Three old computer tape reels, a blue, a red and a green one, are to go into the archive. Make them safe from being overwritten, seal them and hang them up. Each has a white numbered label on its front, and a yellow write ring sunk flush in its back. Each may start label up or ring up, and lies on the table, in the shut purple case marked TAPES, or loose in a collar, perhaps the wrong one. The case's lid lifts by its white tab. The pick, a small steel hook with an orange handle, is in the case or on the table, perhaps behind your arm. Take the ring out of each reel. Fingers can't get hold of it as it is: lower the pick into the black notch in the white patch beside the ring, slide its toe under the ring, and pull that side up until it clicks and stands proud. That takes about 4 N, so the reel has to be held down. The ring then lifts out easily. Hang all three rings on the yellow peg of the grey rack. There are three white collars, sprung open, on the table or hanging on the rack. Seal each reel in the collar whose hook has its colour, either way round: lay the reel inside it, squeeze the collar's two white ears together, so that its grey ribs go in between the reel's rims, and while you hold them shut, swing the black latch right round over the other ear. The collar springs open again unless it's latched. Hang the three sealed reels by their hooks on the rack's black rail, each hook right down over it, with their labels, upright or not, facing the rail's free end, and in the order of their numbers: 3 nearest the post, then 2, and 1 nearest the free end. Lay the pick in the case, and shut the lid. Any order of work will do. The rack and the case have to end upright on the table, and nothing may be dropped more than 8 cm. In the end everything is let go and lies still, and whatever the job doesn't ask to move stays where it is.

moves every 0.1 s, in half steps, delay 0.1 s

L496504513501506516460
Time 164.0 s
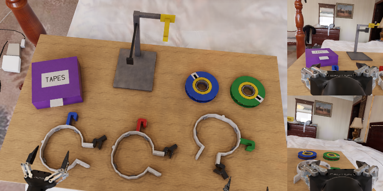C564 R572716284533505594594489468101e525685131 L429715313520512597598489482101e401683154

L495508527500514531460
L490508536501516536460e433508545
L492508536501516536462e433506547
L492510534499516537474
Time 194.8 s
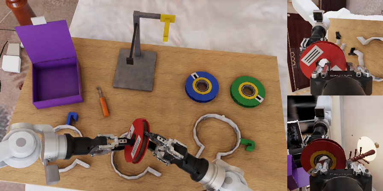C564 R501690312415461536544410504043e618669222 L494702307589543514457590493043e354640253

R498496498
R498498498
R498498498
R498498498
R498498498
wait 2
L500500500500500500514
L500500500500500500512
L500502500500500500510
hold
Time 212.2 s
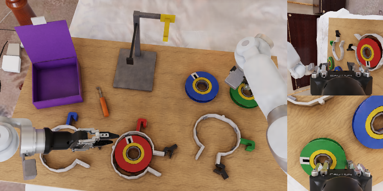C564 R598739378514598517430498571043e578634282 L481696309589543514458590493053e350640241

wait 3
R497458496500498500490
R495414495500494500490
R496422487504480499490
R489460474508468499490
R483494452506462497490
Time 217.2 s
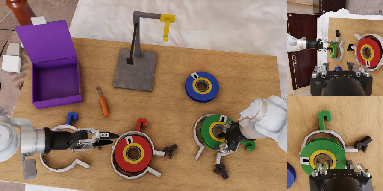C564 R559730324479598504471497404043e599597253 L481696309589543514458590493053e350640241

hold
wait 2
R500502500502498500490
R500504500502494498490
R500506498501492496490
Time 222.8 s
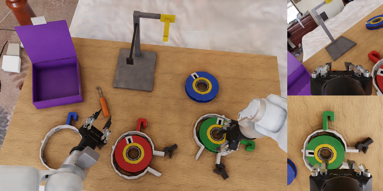C564 R559728325481598505476500403054e598596252 L469717343525541588580543457039e366658273

L496514525485470482500
L494512525485468482500
L496512525485468484500
L497512527485468484500
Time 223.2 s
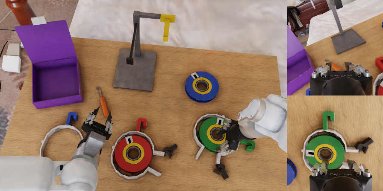C564 R559728325481598505476500403054e598596252 L467721348510550586592528473039e373665278

L495514527485468484500
L495514527485468484500e532530517
L494514525485468482500e531528515
L493514526485468482500
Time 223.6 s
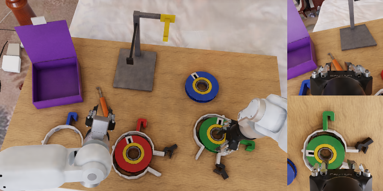C564 R559728325481598505476500403054e598596252 L465725353496560580599516493039e380670283

L493514526485468484500
L497508517492482491500
L495502519495484493500
L494512513488480490500
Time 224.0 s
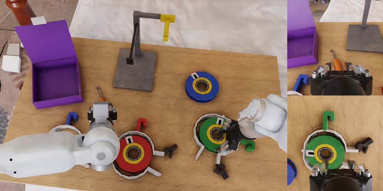C564 R559728325481598505476500403054e598596252 L463728357488568572599506510039e385670287

L495504519492482491500
L496502513497490496500
L498506509495490497500e511470518
L496508511493486493500e514468522
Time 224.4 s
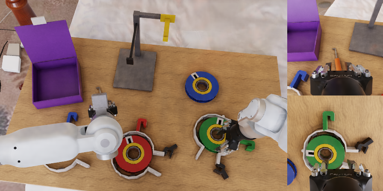C564 R559728325481598505476500403054e598596252 L462730359485573567598501521039e388666291

L495504517493484493500
L494508513493484493500
L500502510497490496500
L499498504e506474511
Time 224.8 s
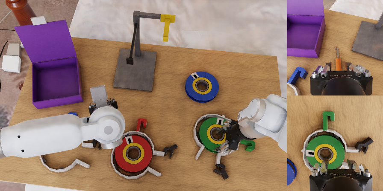C564 R559728325481598505476500403054e598596252 L461731361482577561595498531039e390662294

Le502474510
L500496502
hold
L504514501
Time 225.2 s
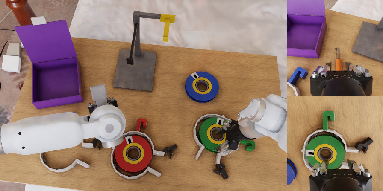C564 R559728325481598505476500403054e598596252 L461731361481577561595498532039e391660295

L504526501
L502530500
L500524500e508476511
L500520500e508468513
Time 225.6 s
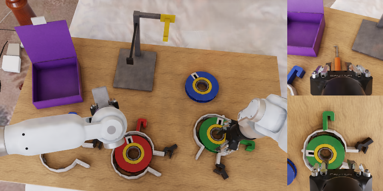C564 R559728325481598505476500403054e598596252 L462735361481577561595498532039e392661295

L496512503
L498516500
L500516500
L498512498e508474511
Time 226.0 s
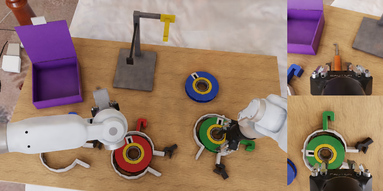C564 R559728325481598505476500403054e598596252 L462738362481577561595498532039e393657297

L498510500e508466513
L497502507
L498504500498500500461
L500502500498500498461
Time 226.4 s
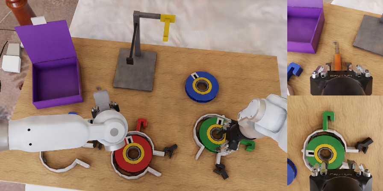C564 R559728325481598505476500403054e598596252 L462740361481577561595498532033e394654298

L499498504500500500474
L499498504502498500484
L498498502502498500484
L498498500500500500484
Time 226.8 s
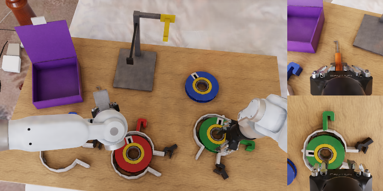C564 R559728325481598505476500403054e598596252 L462740361481578560595498532016e394654298

hold
hold
hold
hold
R506502511497502492460 L500472500
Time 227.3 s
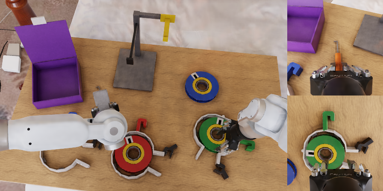C564 R559728325481598505476500403054e598596253 L461740361481578560595498532016e394654298

R510502521496504487460 L500452500
R507500527497502486463 L503444504
R506502521498502488482 L502456502e501456506
R503502516496502491494 L502466502e505452507
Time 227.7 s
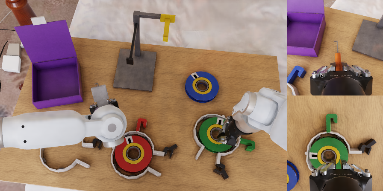C564 R561729328489599502473499404011e593595257 L461732361481578560595498532016e393650298

R500500512 L501478504
R503500516499500492500 L500494500
R507500517498502490500
R504500520498502490500 Le512464508
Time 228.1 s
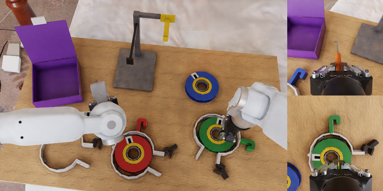C564 R561730330495600500472499404006e589595261 L461729362481577560595498532016e393644299

R505500517496502491500 Le516456509
R503500518496502491500 L499494504
R506500519499502492500
R503500516499500494500
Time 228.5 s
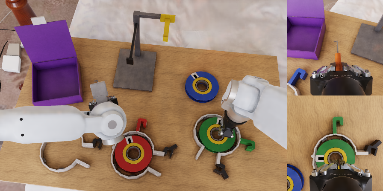C564 R563731333502600498470498405006e585595265 L461729362481577561595498532016e395640300

R501500508 Le513466506
R499500504 Le513468506
L497496505
L498502500
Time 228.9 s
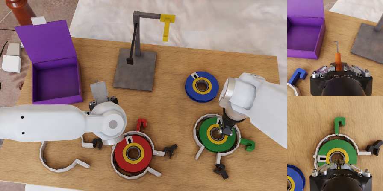C564 R563731334504600497470498405006e583596266 L462728362481577560595498532016e396637300

R499498504
hold
hold
hold
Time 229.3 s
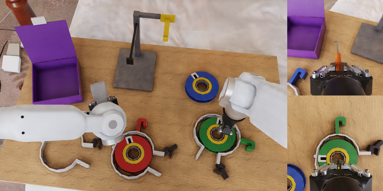C564 R563731335504600497470498405006e583596266 L461729361481578560595498532016e396637300

hold
hold
R500514498
R502526498
R502528498
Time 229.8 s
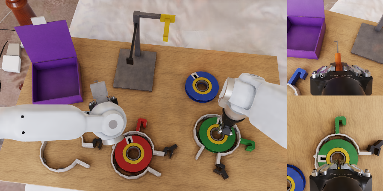C564 R563733335504600497470498405006e583596267 L461729362481578560595498532016e396636300

R500522500
R500518502
R498516502
R498514502
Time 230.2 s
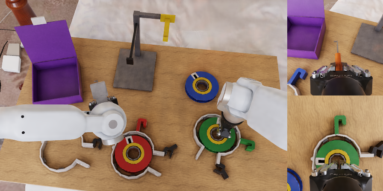C564 R563737334504600497470498405006e583599269 L461729362481578560595498532016e396636300

R498514502
R500510502
R498508502
R498506502
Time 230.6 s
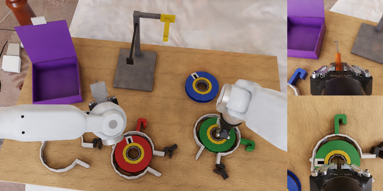C564 R563739334504600497470498405006e583601270 L461729362481578560595498532016e396636300

R498504502500500500535
R500502502500500500535
R500500500500500500526
R500500500500500500512
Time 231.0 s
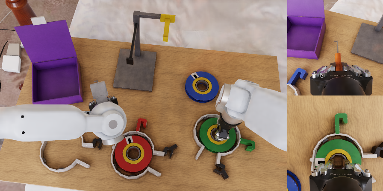C564 R563740335504600497470498405029e583601270 L461729362481578560595498532016e396636300

R500500500500500500512
R500500498500500500512
R500500498500500500512
R500500500500500500512
R500502498500500500512
R500500500500500500512
R500500500500488500512
R500500500500474500512
R502500498500468500512
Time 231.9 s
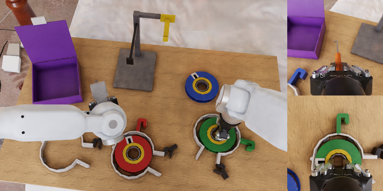C564 R562740335504600497476498403029e583601270 L461729362481578560595498532016e396636300

R502502498500468500512
R502502498500470500512
R502502498500470498512
R503502495500482498512
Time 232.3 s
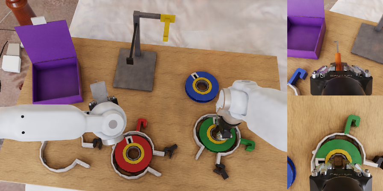C564 R561740334504600499499499400029e581600270 L461729362481578560595498532016e396636300

R501502494498494500512
R501502494498500500512
R503502495498500500512
R503502495498500500512
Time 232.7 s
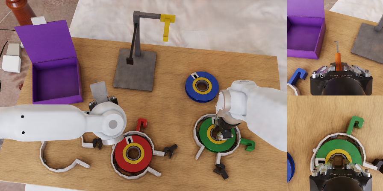C564 R560740334504600499504499400029e580600271 L461729362481578560595498532016e396636300

R503502495500500500512
R502502498500500498512
R502502498500500498512
R502502498500500500512
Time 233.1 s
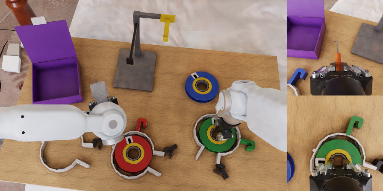C564 R560740334504600499504499400029e581600271 L461729362481578560595498532016e396636300

R502502498500500500486
R502502498500500500486
R502502498500500500488
hold
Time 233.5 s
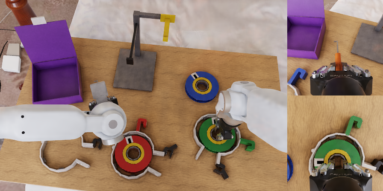C564 R561740333504600499504499400018e581600271 L461729362481578560595498532016e396636300

hold
R500500500
hold
hold
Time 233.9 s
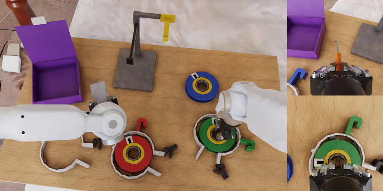C564 R561740333504600499504499400016e581599270 L461729362481578560595498532016e396636300

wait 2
R502470502500510502500 L518494497511512504490
R502442502503518504500 L534488496522526508490
R503450508507528505500 L542490484522532510490
R501476504507534507500 L538490485522530508490e524476510
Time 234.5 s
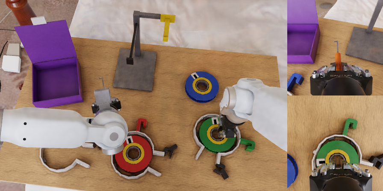C564 R562734334503600500494501400016e583596267 L466726362486570570598499521017e398635301

R500492500505536507500 L540490487522532508490e528474511
R500492502506536509500 L538490487522532510490
R501494504506536509484 L538492487522530510490
R503494504505538507484 L538490487522530510490
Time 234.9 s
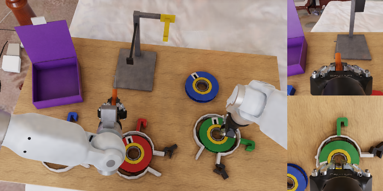C564 R565731335498600505468504405013e589596262 L475723361500556583600503498017e403632303

R499496504507538507491 L536490487524530510490
R499496504508536509500 L534490488524530510490
R500496500506536509500 L534494488522528510490
R502496502505538507500 L535492490522528510490e500522502
